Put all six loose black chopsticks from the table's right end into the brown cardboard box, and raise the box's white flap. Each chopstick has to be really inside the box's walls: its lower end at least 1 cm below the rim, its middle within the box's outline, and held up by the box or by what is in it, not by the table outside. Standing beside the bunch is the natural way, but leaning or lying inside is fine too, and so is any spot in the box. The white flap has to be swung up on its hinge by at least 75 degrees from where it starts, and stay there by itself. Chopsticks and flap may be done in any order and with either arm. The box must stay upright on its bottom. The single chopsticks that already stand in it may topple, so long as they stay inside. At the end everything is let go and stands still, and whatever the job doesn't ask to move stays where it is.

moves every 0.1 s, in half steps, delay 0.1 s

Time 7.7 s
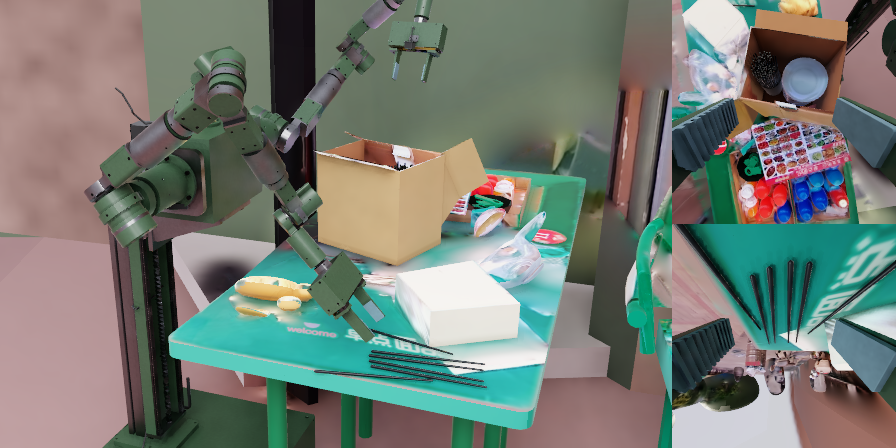C519 R524689624564574482527500596086e456563600 L551592817480590461412501548085e508577877

R521560493
R511550496
R502538499
R498524501
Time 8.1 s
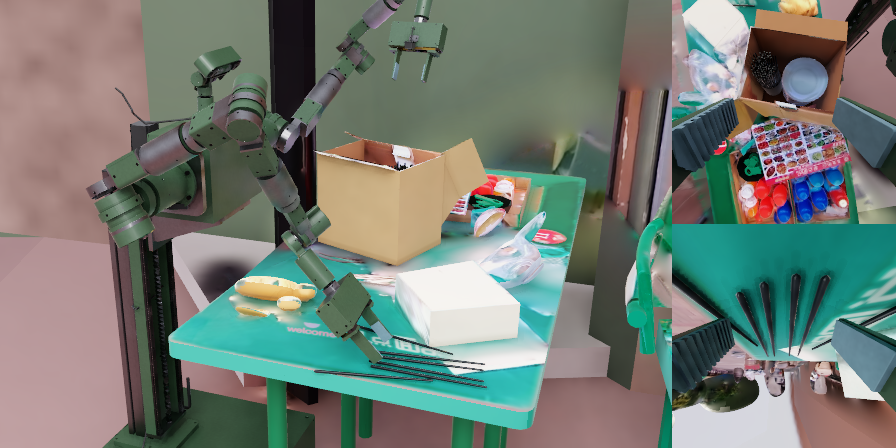C519 R527700622564575482527500596086e463573598 L551592817480590461412501548085e508577877

R500516500
R500508500500498500460
R500504500500498500460
R500500500500500500460
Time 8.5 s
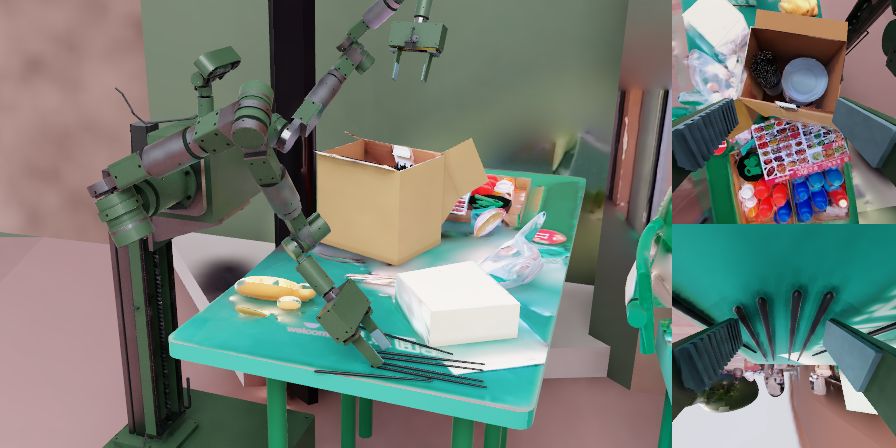C519 R527703623564574482526500597061e465576598 L551592817480590461412501548085e508577877

R500500500500500500460
R500500500500500500460
R500500500500500500477
R500500500500500500479
